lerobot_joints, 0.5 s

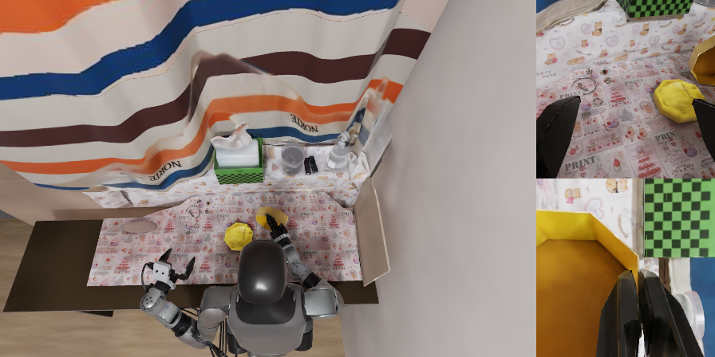R joints -23 -18 43 -9 -73 21 2, 320 4 119, 87 49 -2, 3 0 100, 2. L joints 10 17 80 -40 -22 50 -84, 153 291 180, 92 -32 -24, -32 -95 5, 82. Camera -96 -8 1186, 48 1 -88, 2 -100 -1
{"right_j1.pos": -22.6, "right_j2.pos": -18.2, "right_j3.pos": 43.3, "right_j4.pos": -9.4, "right_j5.pos": -73.0, "right_j6.pos": 21.1, "right_j7.pos": 1.5, "right_grip.pos": 2, "left_j1.pos": 10.4, "left_j2.pos": 17.3, "left_j3.pos": 79.7, "left_j4.pos": -39.6, "left_j5.pos": -22.1, "left_j6.pos": 49.7, "left_j7.pos": -83.5, "left_grip.pos": 100}

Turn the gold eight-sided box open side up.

{"right_j1.pos": -25.6, "right_j2.pos": -16.8, "right_j3.pos": 33.5, "right_j4.pos": -17.8, "right_j5.pos": -58.2, "right_j6.pos": 24.3, "right_j7.pos": 19.7, "right_grip.pos": 0, "left_j1.pos": 10.4, "left_j2.pos": 17.3, "left_j3.pos": 79.7, "left_j4.pos": -39.6, "left_j5.pos": -22.1, "left_j6.pos": 49.7, "left_j7.pos": -83.5, "left_grip.pos": 100}
